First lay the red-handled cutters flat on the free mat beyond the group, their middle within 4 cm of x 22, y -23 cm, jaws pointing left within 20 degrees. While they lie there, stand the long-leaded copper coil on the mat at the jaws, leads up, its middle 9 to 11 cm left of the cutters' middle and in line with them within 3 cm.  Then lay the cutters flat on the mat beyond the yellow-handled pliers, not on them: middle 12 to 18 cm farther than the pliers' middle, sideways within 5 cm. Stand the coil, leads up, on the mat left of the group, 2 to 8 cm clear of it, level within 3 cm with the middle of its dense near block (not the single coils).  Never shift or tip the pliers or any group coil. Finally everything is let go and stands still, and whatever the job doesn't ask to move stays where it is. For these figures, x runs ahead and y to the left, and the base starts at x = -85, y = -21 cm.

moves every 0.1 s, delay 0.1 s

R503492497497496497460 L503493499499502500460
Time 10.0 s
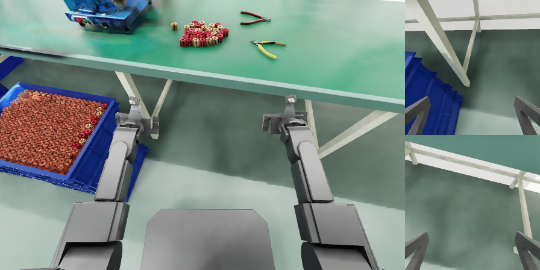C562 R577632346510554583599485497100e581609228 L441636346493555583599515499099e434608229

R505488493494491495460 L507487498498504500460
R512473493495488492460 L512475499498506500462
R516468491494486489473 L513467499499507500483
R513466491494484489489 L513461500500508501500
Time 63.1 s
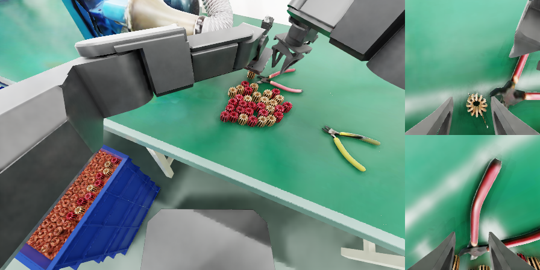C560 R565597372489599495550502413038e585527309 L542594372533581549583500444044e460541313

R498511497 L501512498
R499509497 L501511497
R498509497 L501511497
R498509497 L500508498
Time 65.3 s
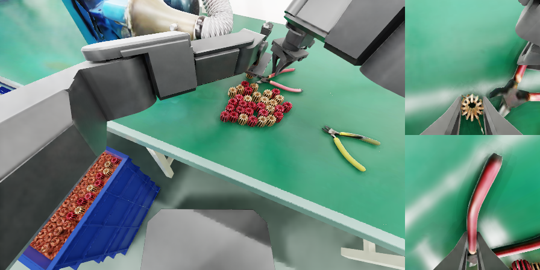C560 R564600371488599494549501413010e584529309 L542597371532582548583501444025e461542312

R510473497 L501476500
R514467501 L504471500
R511471504503500500492 L504475501
R505481504503499501492 L502482503
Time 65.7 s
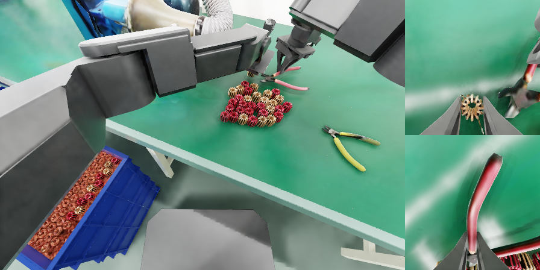C560 R567595369489599492549498413010e587526309 L543593370531583547583501444025e461540313

R502490502 L501488502
R503491502 L501489502
R504491501 L501489502
R504491501 L501489502
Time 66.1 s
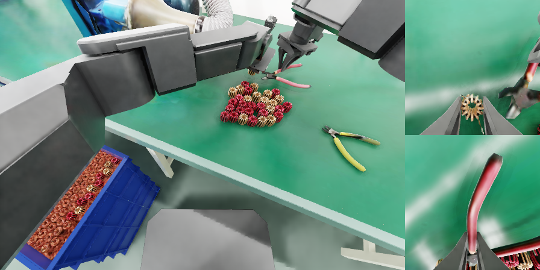C560 R567594369489599492549499413010e588525308 L543592370531582548583502444025e461539313

R503491502 L501489502
R501492503 L501492501
R499494503 L501497500
R500497501
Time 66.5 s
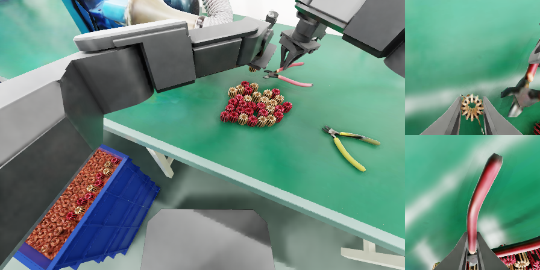C560 R568592369488599494549500413010e589524308 L543590371532581549583501444025e461538313

hold
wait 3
R507500498500497500492 L495500499501495499490
R514500495500493500492 L490500499503490499490
R524501491500489498492 L487501495504487498490
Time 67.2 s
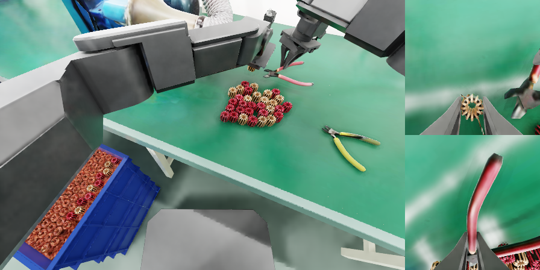C560 R568592369487599494552501415010e591523307 L541589372529581551586501449025e460539313

R529501488500486498492 L486505492505485498490
R529502486499485498492 L482508486504485497490
R528502486500485498491 L478507483504485497490
R524502488500487498491 L474505480504491498490
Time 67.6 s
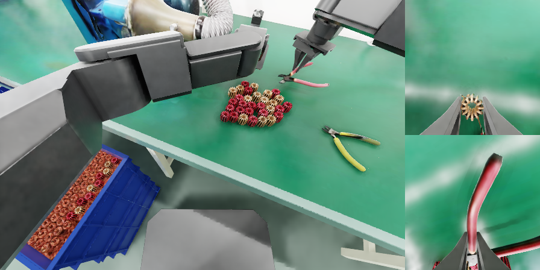C560 R579592365489599492567502426010e599521303 L533588370518576563596501472025e457543312

R519502488499489498491 L474505476502497499490
R517501490499490498491 L472505475502498500490
R516501489500490499491 L474506472500504501490
R518501488500490499491 L477508468498511501490
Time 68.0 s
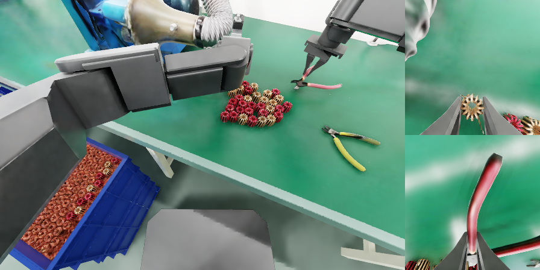C560 R586593361490599490578501438010e606518299 L520588364513573567598500481025e447546311

R519502487500490498491e513488490 L476506469498512501490
R520502485499488498491e513486490 L475506468496514501490
R522500484499486498491 L479507465495518502490
R517502488500492499491 L485506474496512501490
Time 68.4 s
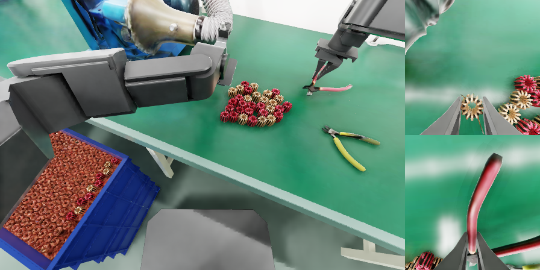C560 R592593356492599489588502452010e612515294 L511588354524575562593501463025e431546308

R518504485499492498491 L484506477496511502490
R515504484499488499491 L487506475495514503490
R513503486499491499491 L491503478497512502490
R513506490499495498491e505493495 L486506486498508502490
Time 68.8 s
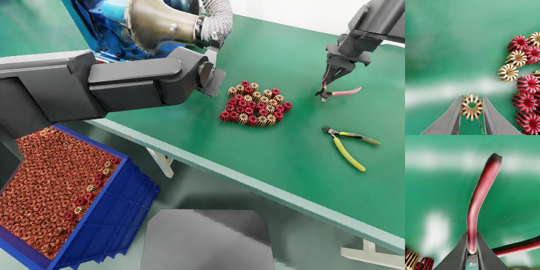C560 R598593351494599489593502464010e617514289 L505590346532579552585500448025e419544304

R507509493499494499491e501495499 L491507486498509502490
R507510493499495499491 L491507486498508502490
R508510493500497499491 L492507489498506502490
R507511494 L496507494499503501490
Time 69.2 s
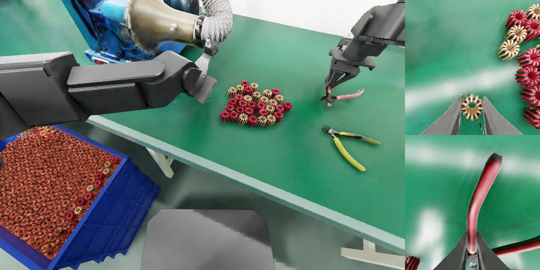C560 R601595349494599488596502471010e619512288 L501592341535581546579501439025e412543302

R503513494 L500508496
R501514496 L501511497
R501516495497499498491e494503506 L500513497
R501518495497499498491e494503507 L499516497
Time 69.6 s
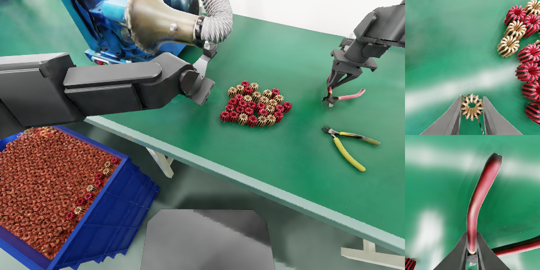C560 R602596349495599490596502471010e620513287 L501593341537581546578501437025e411543301

R501514496 L499516496
R499509500 L498514497
R498507501 L498510499
R498506501 L498509500
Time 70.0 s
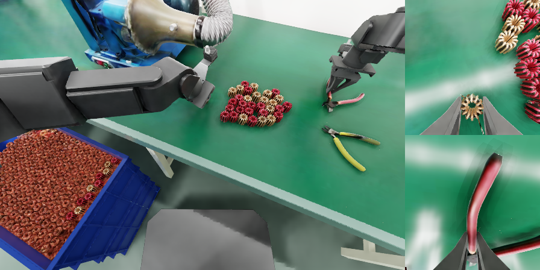C560 R603599347496599488596501472010e619513287 L501595340537581545577500436025e411544301

R498506502 L498509500
R498506501 L499507499
R498506500 L500503500
R499506498
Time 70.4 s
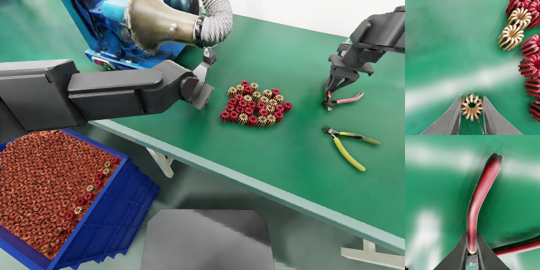C560 R602599348496599488596500472010e619513288 L500597340536582545578500437025e411544300

R501504498
hold
hold
hold
R500500500500500500529 L500500500500500500524
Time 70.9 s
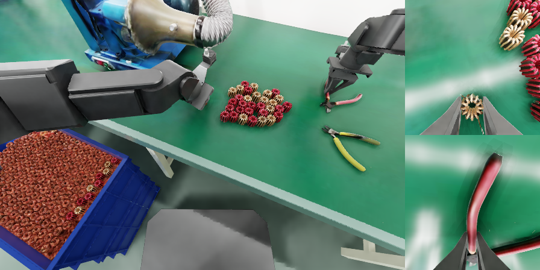C560 R602600348496599487596500472010e618514288 L500597340536582545578501437025e411544300

R500500500500500500529 L500500500500500500524
R500500500500500500524 L500500500500500500518
R499500500500500500505
hold
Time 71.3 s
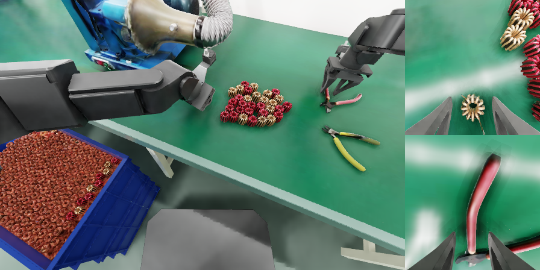C560 R603600348496599487596500472038e618513288 L500597340536582545578501437047e411544300

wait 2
R500486499 L497488495
R500472499 L493477491
R499454498 L492459486
R498439498503499501500 L490446485
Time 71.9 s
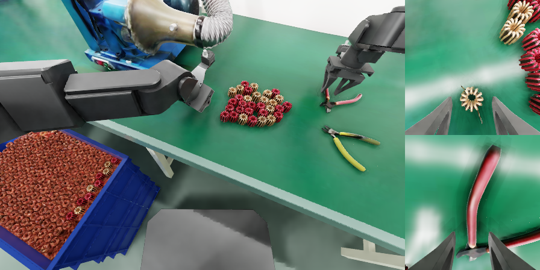C560 R602597347496599485596499471038e618512288 L498595337534583544578501438047e410543300

R502446496503499501500 L494448488503502497500
R504461494 L497460488502502498500
R503479494 L499478491
R503488497 L502486496
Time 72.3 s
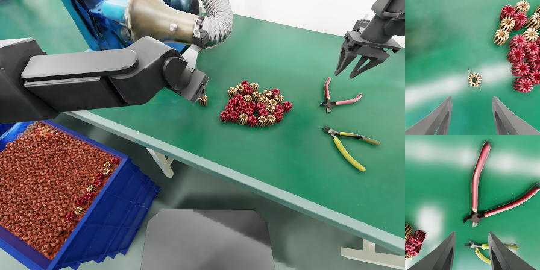C560 R601581346496599486596500472038e621503284 L495582334534582545578501438047e405536299

R504492498 L502491498
R504492498 L501491498
R504492498 L501492498
R504493498 L501491498
R503494499 L501492499
